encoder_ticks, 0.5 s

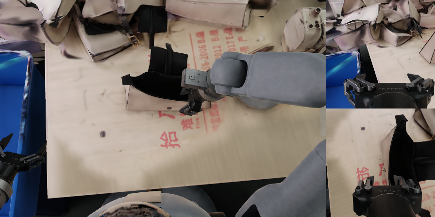R joints -116 -56 55 121 84 -21 -16, 357 -115 170, 6 34 -94, 98 -18 0, 50. L joints 129 -71 -73 -136 -27 30 32, 295 331 162, 76 -24 -60, -30 -95 1, 102. Camera 83 -38 1264, 23 -2 -97, -9 -100 0
728,1416,2669,3420,3003,1813,1870,50,3521,1245,1219,503,1743,2393,2410,102

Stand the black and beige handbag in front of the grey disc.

635,1350,2699,3357,3036,1837,1916,51,3521,1245,1219,503,1743,2393,2410,102
